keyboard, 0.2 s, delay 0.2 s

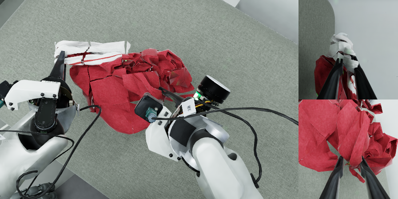R 15 595 166, -43 61 66, 55 -40 73, 20. L -156 609 240, 4 31 95, 12 -94 31, 9. Camera 812, 0 97 26, 100 0 0

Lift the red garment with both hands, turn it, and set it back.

R> a1 f21 k1 x20 L> a1 f20 s2 k1 j1 x9
